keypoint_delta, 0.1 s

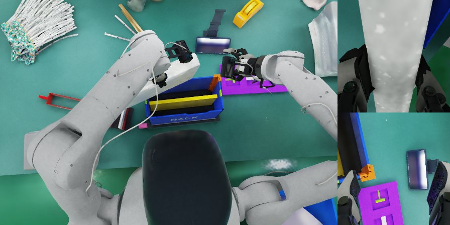R 205 967 337, -67 68 31, 10 -32 94, 84. L -34 895 264, 6 100 6, 44 3 -90, 46. Camera 1279, 0 99 16, 100 0 0

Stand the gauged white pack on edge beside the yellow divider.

R531502505480480518492478506 L532500502492498508520502475
